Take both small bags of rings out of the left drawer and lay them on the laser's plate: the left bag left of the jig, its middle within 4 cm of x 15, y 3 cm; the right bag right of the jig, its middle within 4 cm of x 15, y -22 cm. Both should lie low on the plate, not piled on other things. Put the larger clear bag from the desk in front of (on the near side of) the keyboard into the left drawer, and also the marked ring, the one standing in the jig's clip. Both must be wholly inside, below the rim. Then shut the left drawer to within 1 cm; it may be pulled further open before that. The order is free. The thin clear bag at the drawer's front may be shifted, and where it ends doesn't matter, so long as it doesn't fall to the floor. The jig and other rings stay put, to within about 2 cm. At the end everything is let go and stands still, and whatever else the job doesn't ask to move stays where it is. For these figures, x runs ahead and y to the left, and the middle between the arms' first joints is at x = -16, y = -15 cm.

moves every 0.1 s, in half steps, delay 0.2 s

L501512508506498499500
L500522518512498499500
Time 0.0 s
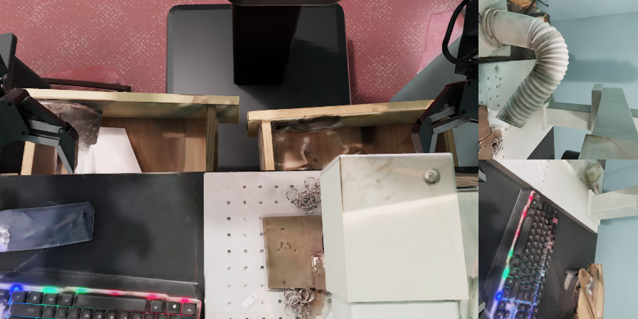C579 R438636266526558423405503470107e441604390 L572637270487526404401498513107e586593403

L498550538526494499495e541466505
L498572557538492498495e553460504
L492590573546494497491
L495600581552490496494
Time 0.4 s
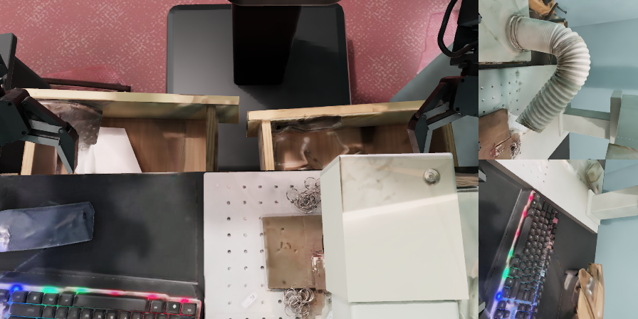C579 R438636266526558423405503470107e441604390 L573647277492543410400498508104e589589404

L495606579552488498492e517504494
L494604573550490498495e520526484
L493610557546494499494
L495614543542492499500
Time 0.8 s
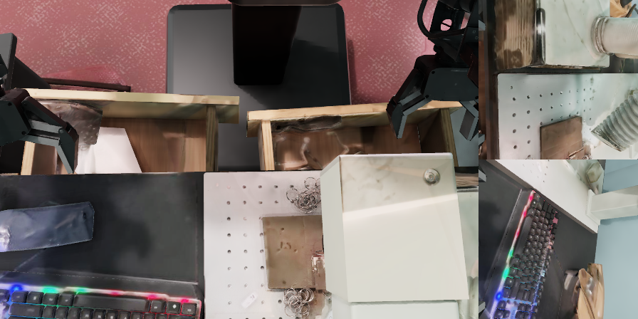C579 R438636266526558423405503470107e441604390 L573670295500575434400499500095e591590403

L497618525536492500500
L495620511530492501500e495590442
L496600504522494501500e510570447
L498578502518498502500
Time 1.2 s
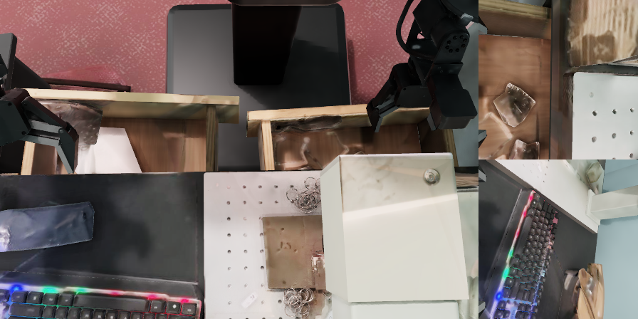C579 R438636266526558423405503470107e441604390 L572695303503591458400500493092e589603396

L496544517510498501500
L495516529
L495506559e531460523
L497504575e538448530
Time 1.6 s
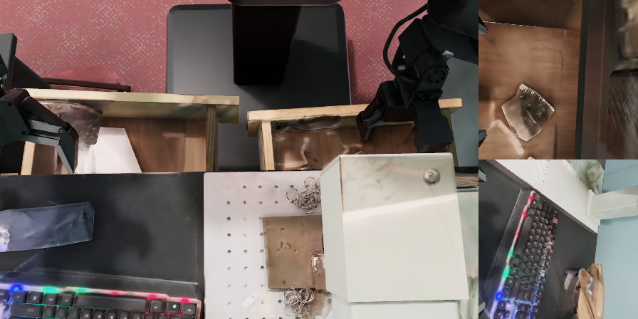C579 R438636266526558423405503470107e441604390 L572705306503594465400501492092e590608392

L495508595506502501500
L493508599508502501500
L493508581506502499500
L493506563
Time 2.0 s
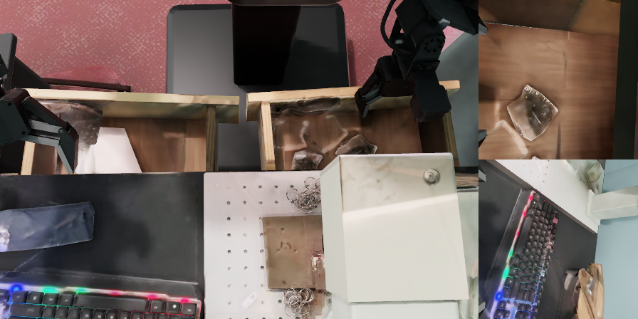C579 R438636266526558423405503470107e441604390 L572705319503593464400501492091e594599397

L495504525e516490500
L496504498e519508490
L499500488
L499498494
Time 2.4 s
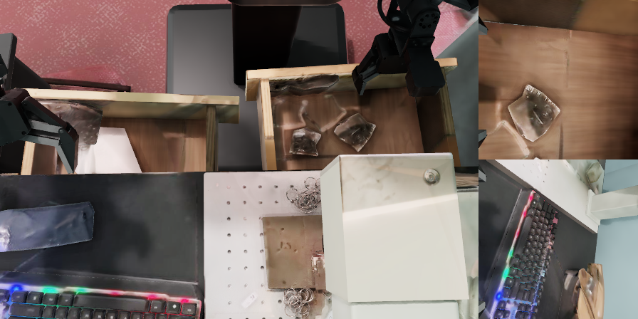C579 R438636266526558423405503470107e441604390 L571706325504594466400501492091e596595399

hold
hold
L496500486500494502500
L495502474500490502500
L488502463500466500500
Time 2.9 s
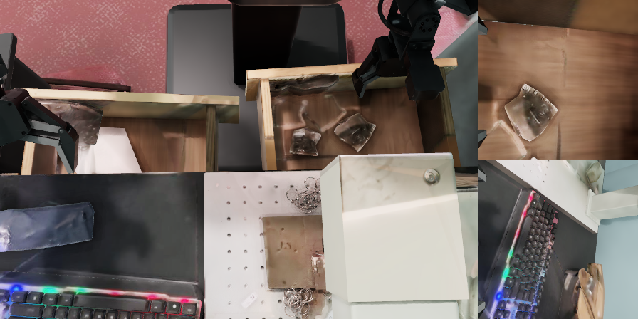C579 R438636266526558423405503470107e441604390 L571706324503594467400500491091e593597398

L479506460502444500500
L470508463502436504500e412542488
L472508463500434502500e423538481
L468510465500438502505
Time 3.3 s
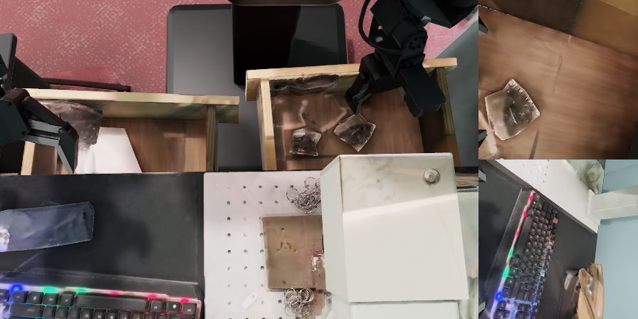C579 R438636266526558423405503470107e441604390 L567707317515595471410501457091e580603397

L462510466500438504505
L473506473500452502505e492536469
L478504480500470502500e507530475
L489502489500488502500
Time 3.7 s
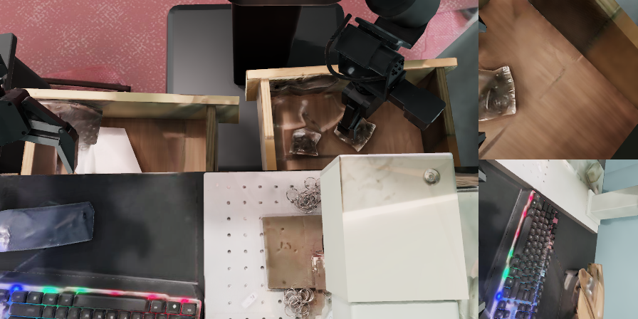C579 R438636266526558423405503470107e441604390 L562708311525595481436501423096e570610393

L493502495
hold
hold
hold
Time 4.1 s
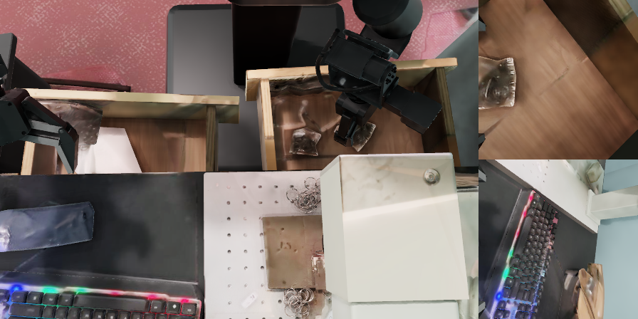C579 R438636266526558423405503470107e441604390 L560709310525595482441501420096e571613390

hold
L500512496
L500524496
L504542496e527524475
L507554495e534532466
L505546493
L499534494
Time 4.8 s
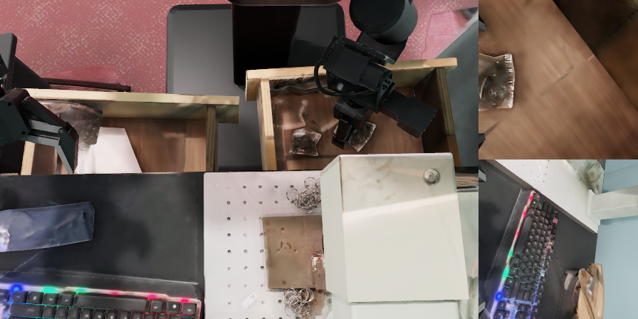C579 R438636266526558423405503470107e441604390 L561715310525595482441500419096e573616387

L502518498500500500460e528514481
L502506498500500500460e540510483
L500500498500502500460
L496500498500500500460
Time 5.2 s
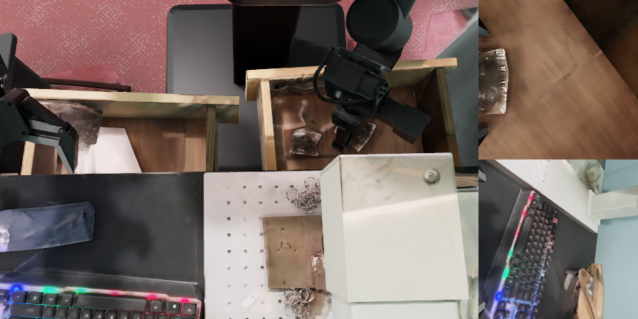C579 R438636266526558423405503470107e441604390 L562721309525595482441501419068e577620383

L496502500500500500460
L496502500500500500460
L496502502500500500460
L496502502
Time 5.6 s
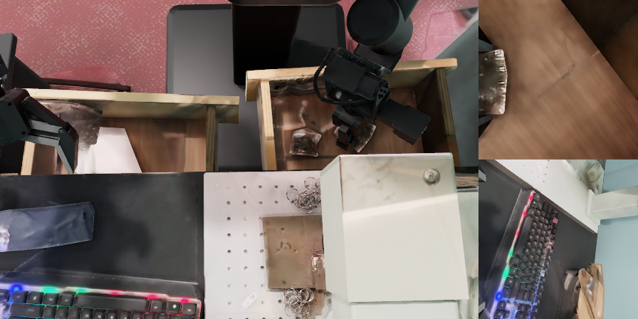C579 R438636266526558423405503470107e441604390 L562721309526595482441501419064e579620382

L496502502
L496502502
R515508506504496500500 L496486502
R530516513508490497500 L496468502
R565532527517480494493e444468500 L501428494496506500490e554480512
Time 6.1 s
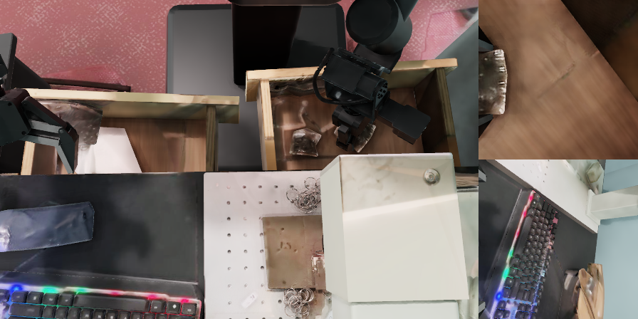C579 R439637266527558423405503469107e439603390 L561720309526595482441501419064e581619383

R593546538525470491493e422466491 L503398488492510499490e572472516
R612558549531462490489 L503378475484520498490
R621560553531462490492 L503370470479524496490
R625556550529462491490 L506366465479526494490
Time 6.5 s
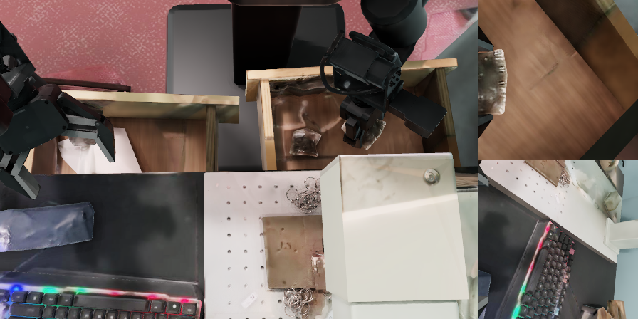C579 R456646273544568441413515453098e429601386 L562701305525593474435497424064e591615385

R625556550531460488493 L504368463479526494490
R622558548527464493492 L506382445481526494490e540480495
R620558547522468497495 L506396429485524492490e524506481
R625556552518470502495e502562409 L512426398488518487490
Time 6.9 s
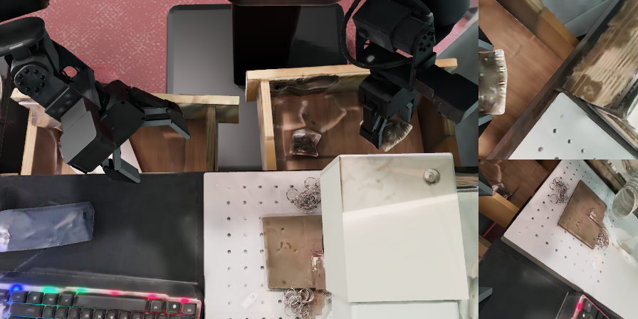C579 R481659284560575471429532437087e420608372 L563675297522587457421490440064e602611384

R623558550515472508500e524566411 L507452372492518487490
R623558552509474511500 L508468360494514487490
R625554552506476513500 L510478362496510486490e445584388
R623556558504476516500 L508500394497506488490e441558422
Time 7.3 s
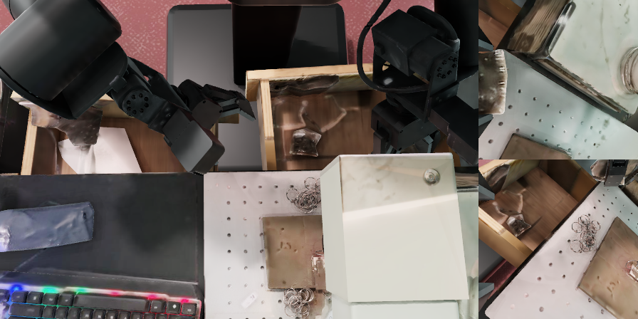C579 R505672294558581491439536429083e424620356 L564665276523584452413496452064e602620371

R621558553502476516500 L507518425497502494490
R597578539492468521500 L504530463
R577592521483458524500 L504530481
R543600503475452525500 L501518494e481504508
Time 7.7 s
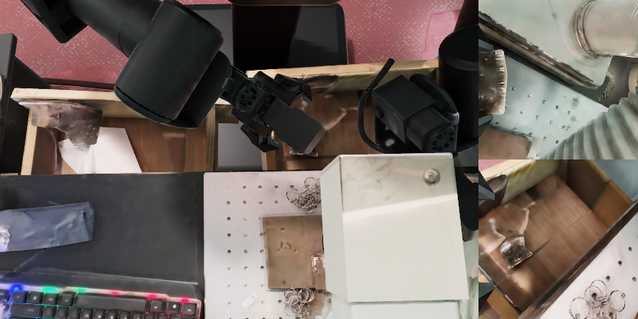C579 R528686304547588500449527419083e439631343 L565668260525583450411500455064e595629358

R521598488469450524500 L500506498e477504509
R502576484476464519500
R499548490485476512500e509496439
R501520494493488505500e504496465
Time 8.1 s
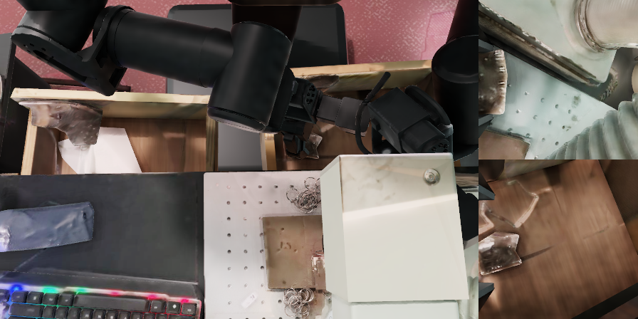C579 R534704304533594496474505404083e445633326 L565671259525583450410501455064e593630357

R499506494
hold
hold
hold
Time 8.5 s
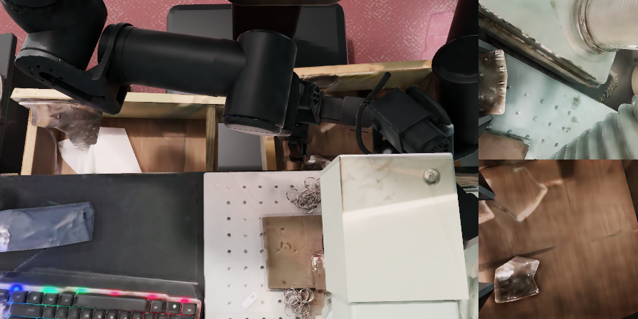C579 R534707303531595494479501402083e445632320 L565671259526583450411501455064e593630357

R505508487494502499500 L500498500500500500518
R509516475490502497500 L500498500500500500518
R514526462486502498506 L500496500500500500515
R518530450481502496506 L500494500500500500505
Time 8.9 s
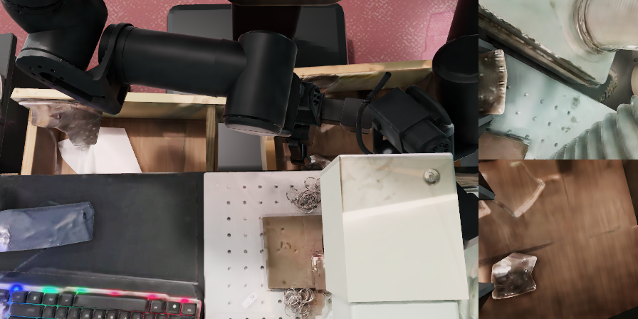C579 R535708301532594491478498403083e446633320 L565670259526583450411501455076e593630357

R517530452488500497505 L498496500
R511530458494500499500 Le489502505
R509528473 Le489502505
R503528490
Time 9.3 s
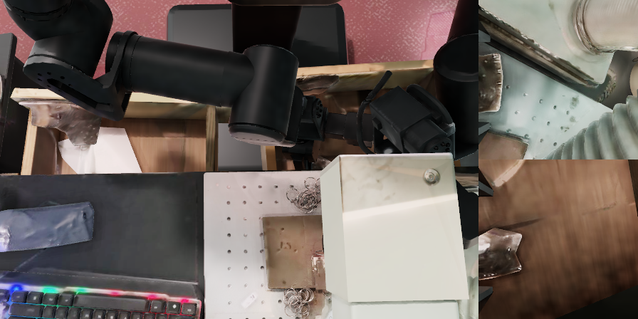C579 R539714291534592481477489403089e448633318 L565670259526582450411501455080e593630358

R500518500500500502460
R500508500500500500460
R500502500500500500460
R498502500500500500460
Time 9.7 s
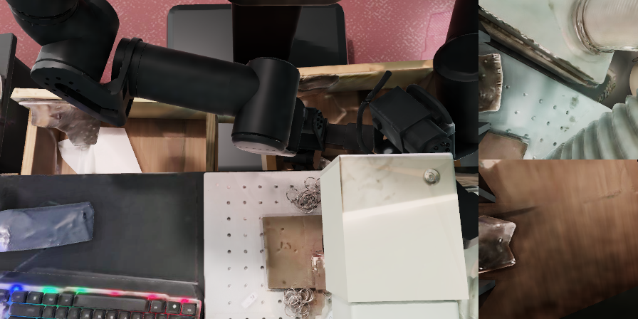C579 R539718289534592481477489403058e450633317 L565670259526582450411501455080e592630358

R498502500500500502460
R496502500500500502460
R496502502500500500460
R496502502500500500460
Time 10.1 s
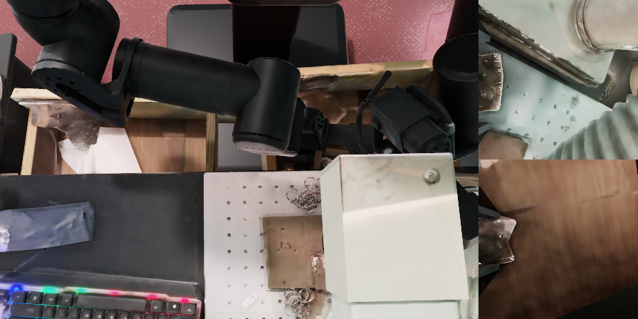C579 R539718289534592481477489403048e450633317 L565670259526583450411501455080e592630358

hold
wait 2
R497488510
R498474520
R506438534501500492490
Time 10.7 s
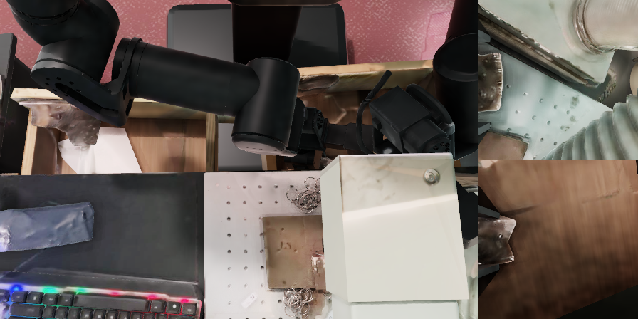C579 R538718290533592481477488403048e449633318 L565670259526583450411501455080e592630358

R509410541502502486490
R506408532502502480490 L499486506
R504416520501504474490 L495472511
R478412501501504474490 L488458516494500503500
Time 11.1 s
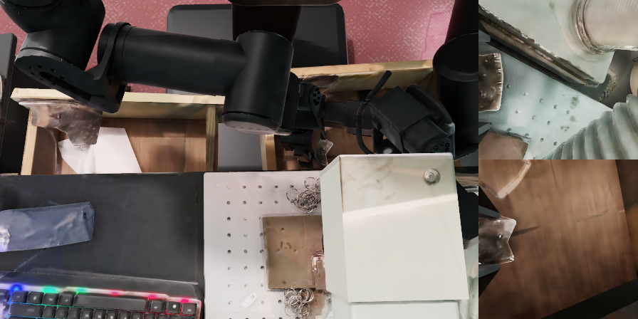C579 R538703298540590482476491403048e441631322 L565669259526582450411501455080e591630359

R457402493503502473490 L482448520490500503500
R431402476501500478490 L469470524479504510490
R412408468500500482490 L460494519466506518490e520456584
R403412459500500486490 L446518520463514512483e523452578
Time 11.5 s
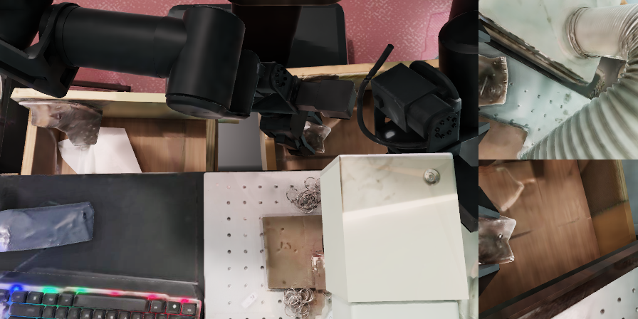C579 R528686298554582484474498404048e423623325 L562659261523577441411492456078e592628364

R403412461501500488490 L435528514460520507488
R411418446497506492490e417410514 L418532501463532490485
R420428437498510496490e439420511 L408528490467538474490
R448446417494520505490 L411516476470536469488
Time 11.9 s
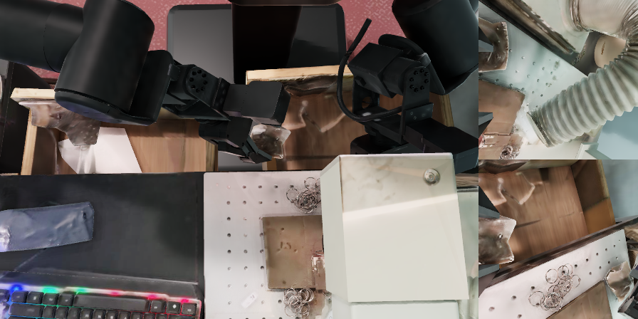C579 R508669290560578484472502404048e403608325 L550662261510555417406479474059e596622373

R466464397491528513490 L420510473474534469492
R495474388492532515490 L443504478483524478494
R504484379490536519490 L464504486490514485500
R515500406491528511490 L481502494493508493500
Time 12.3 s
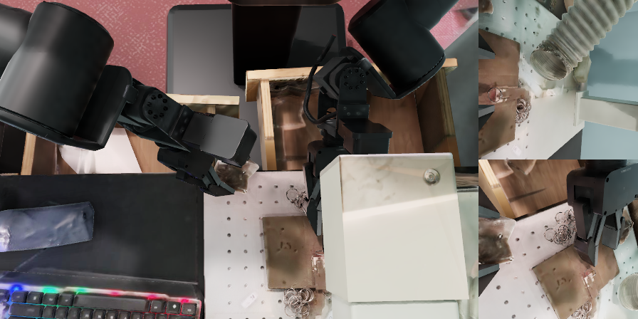C579 R498664272547584472455496411048e404608324 L535665256500538408400497499048e596626366

R516516432494518503490 L492502499
R506528465498508502490
R506526483 Le494500505
R505514493e486486485 Le494500505
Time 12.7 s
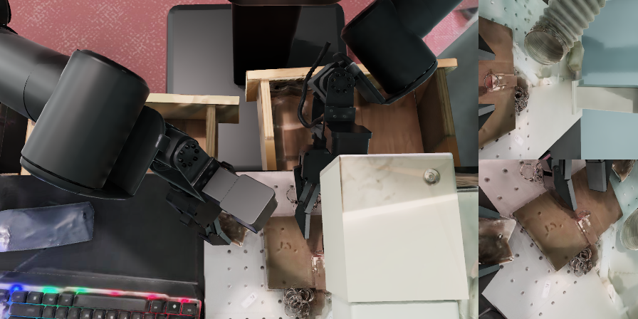C579 R499667258536585463443489419048e416619319 L533665255498536407400501502047e596627364

R504502498e490488485
R501496492
R506496495
R506496495
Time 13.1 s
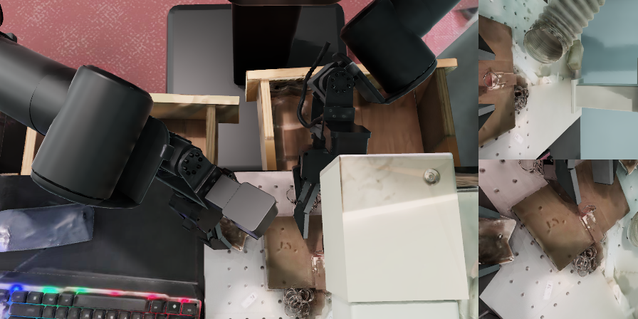C579 R499669258536586463443489418048e415618317 L532665256498535407400501503047e595627364

R506494497
R504496498
R504496498
hold
hold
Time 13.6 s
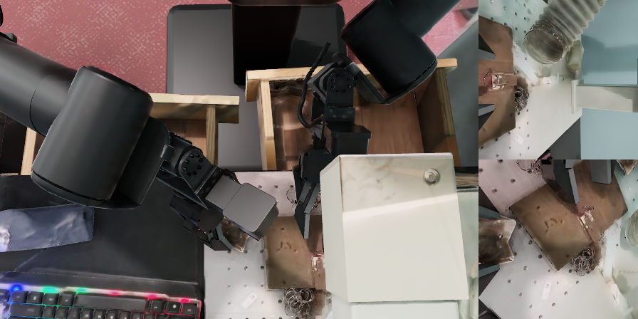C579 R500669257537585463443489418048e415618317 L533665255498535407400501502047e595627364

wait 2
R500498500500500500522 L501504490
R500498500500500500522 L499508478
R500496500500500500519 L502508466
R500496500500500500505 L502508462
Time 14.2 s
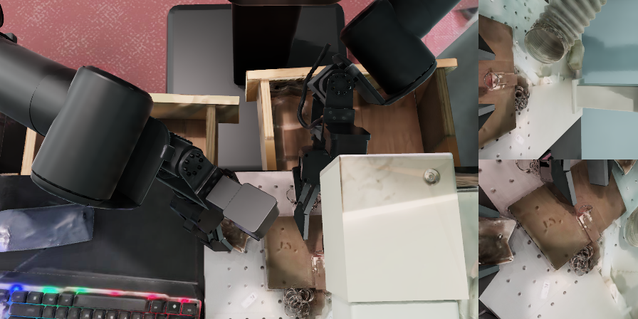C579 R500668257537585463443489419064e415618316 L532666254498536407400501503047e594628363

R494480505e488488487 L502506468
R489464509e484484488 L501502476
R470448505496498502500 L500500486500500500460
R457440511496494504500 L499500492500500500460
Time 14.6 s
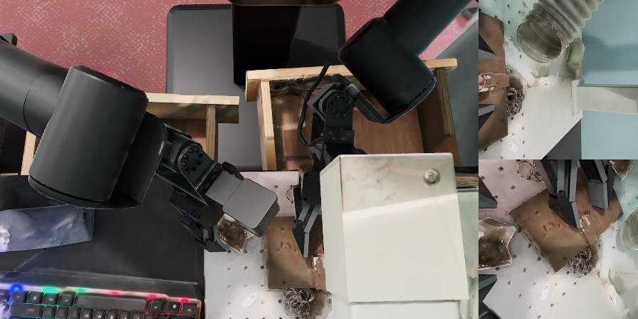C579 R499665259537585463443490418069e412615316 L533667248498536407400501502047e593629360

R424464501495484509512e411400492 L500500496500500502467
R398488492493476511512e379346500 L500500498500500502482
R364508490494470519518 L500500498500498500482
R359514498496464519512 L500500498500500500482
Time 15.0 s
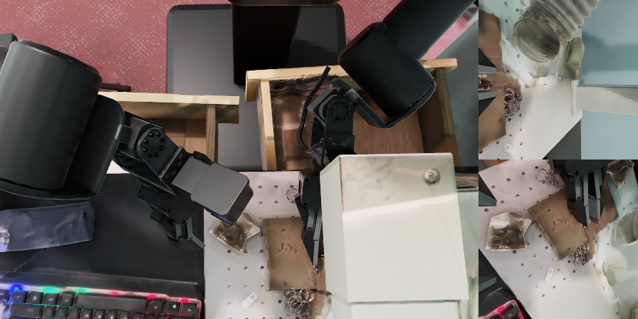C579 R486656258538585464453484413079e400598316 L533668247498536407400500503019e592630359

R349520499504464518513 Le511500491
R345528504512466515507 Le511500491
R345528500516468512506
R345528504521470512500
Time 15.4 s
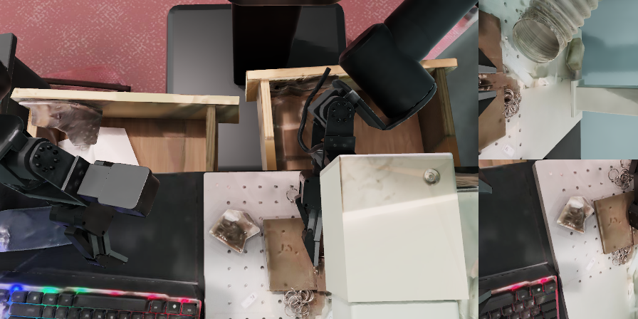C579 R458658257539589475481481404095e387567321 L533667247498536407400501502019e593630358

R355526501521472510500
R365524499521474508500
R403518497517484506500
R439512495509490505500
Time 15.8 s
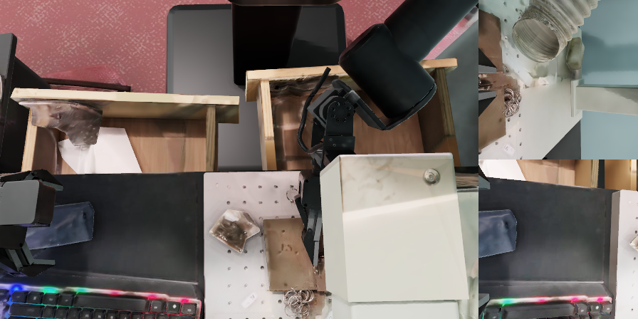C579 R430663258537593499506497400098e386559323 L533668247498536407400500502019e593630358

R475504497504494502500
R490502497
hold
hold
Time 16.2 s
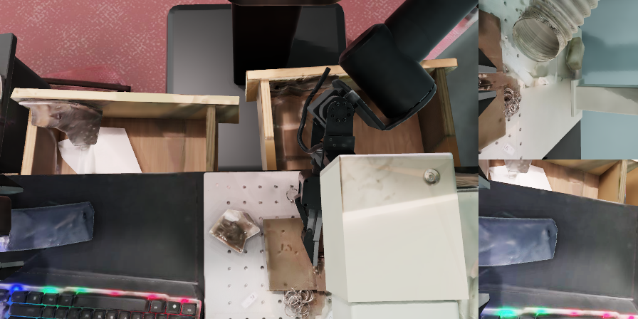C579 R422665258535594505510501401098e386562323 L533668247498536407400500503019e593630358

hold
R500512502 L500490500
R504526502 L500480500
R506544503 L507480509502498502490
R507558505 L516486520504496504490
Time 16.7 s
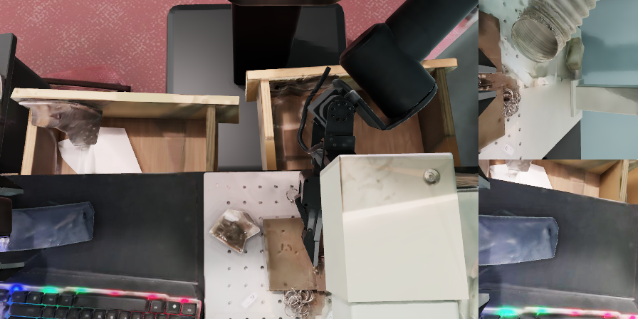C579 R423667257535594505511501401098e386565322 L533666247498536407400501503019e594629359

R507550505 L544498549511488507490
R504536504 L565504573515482508490
R500518502500502500460 L579510596526476513490
R500508502500502500460 L589512605532468518490
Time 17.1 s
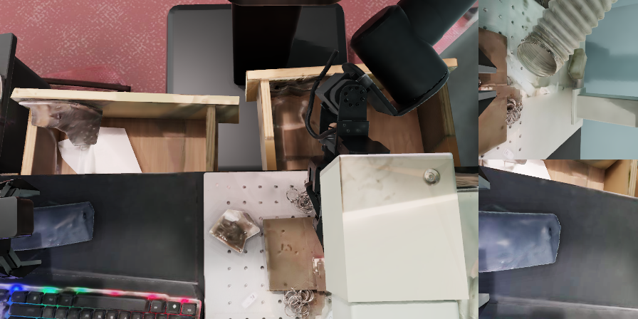C579 R424676258535594505511501401098e387572322 L540664256503542409400496495019e597625366

R498504502500500500460 L593510606539460520490
R498502502500500500460 L591510604545454521490
R498504502500500500460 L586514597542456519490e477440577
R498504504500502500460 L583522593540458518490e474442567
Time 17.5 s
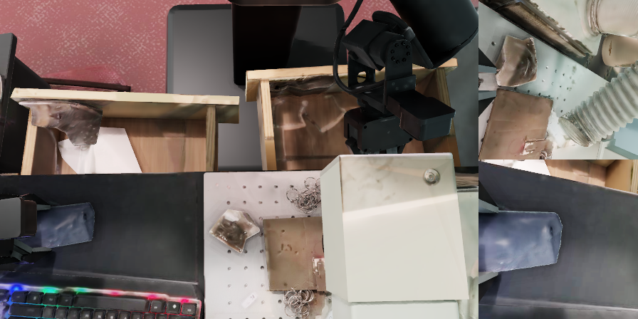C579 R424677257535593504510501401056e387573322 L558667278518567428408487464019e601613382

R498504504500502500460 L573552578533468510490
R498504504502500502460 L561574561525478503490
R498506504 L548604551518486500490
R498504504 L541622544514494496490
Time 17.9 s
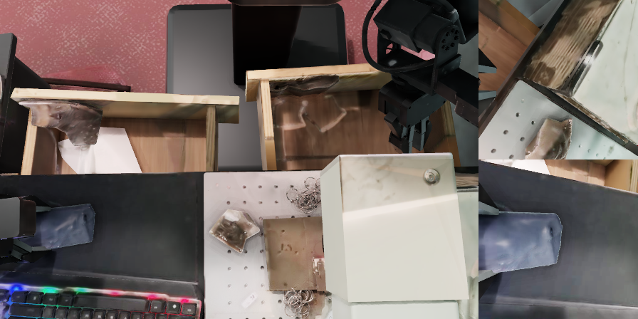C579 R424677257535593504510501401055e387573322 L572677294525584452420490441019e597606391

R498504504 L539630542513496494490
R498504504 L539628538513494494490
R498504504 L531610527510496497490
R498504504 L522592518506498497490
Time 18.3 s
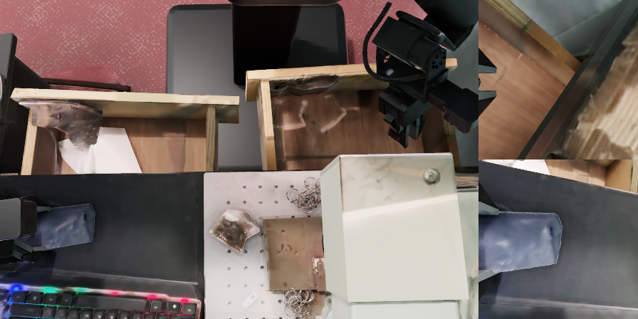C579 R424677257535593504510501401055e387573322 L579703303528588462422498437019e594609390

R498504504 L513564507
R498504504 L504544502e507520477
R498504504 L500520498e514512482
R498504504 L500506498
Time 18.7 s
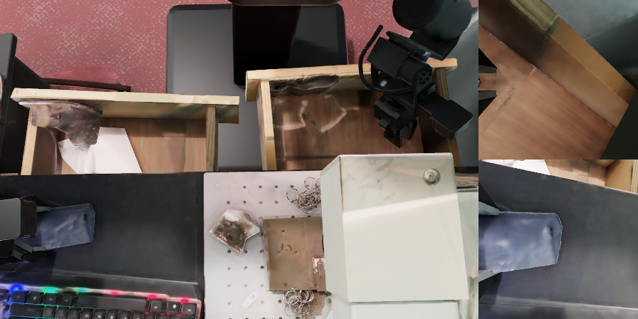C579 R424677257535593504510501401055e387573322 L582718305530589465423500436019e591614386

R498504504
R498504504
R498504504
R498504504
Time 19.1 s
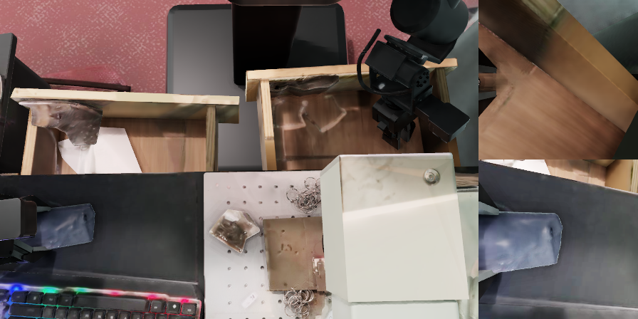C579 R424677257535593504510501401055e387572322 L582719305530589464423500436019e593615385

R498504504
R498504504
R501488510 L500498500500500500524
R504472514 L500498500500500500524
R523456524500504498490 L498496500500500500519
R540450534498510496490 L498494502502500500506
R571466554500516496490 L499482506e520490502
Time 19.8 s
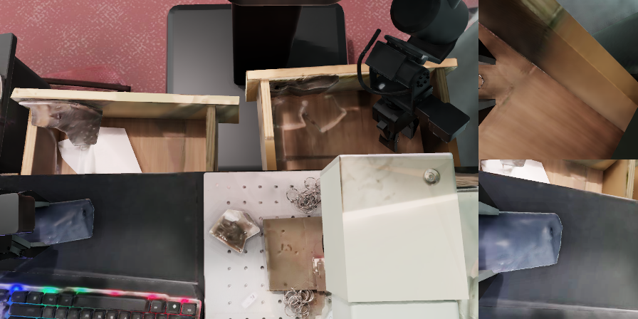C579 R426672260536593504508501400055e386567322 L582718305530589464423500436041e593614385

R594484568501522494490 L499470508e527482507
R614488579501524490490 L496434517
R616486581501526492490 L493404525
R620488581503524492490 L493398541
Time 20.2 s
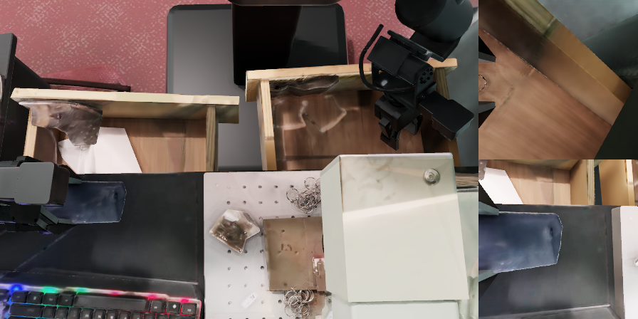C579 R444667271540592495491499400055e386558324 L582711306530589465423501436042e597610387

R624488576501522492490 L494402551
R629496570501516492490 L491428578500500500489
R630502565501510492490 L487454596500500502489
R633508557501504494490 L480482623504500502480e480410551
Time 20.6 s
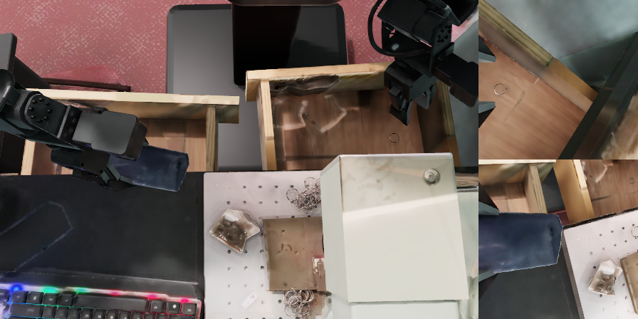C579 R468665285542590488473500404055e387567324 L580691316530588464423500436039e601595396

R635514555 L481494629504500502486e467416546
R640522542500494496490e597694505 L481512615506500501485
R639528536502488498490e620674494 L488520590504500500491
R639536538504484500490 L492544551502500500493
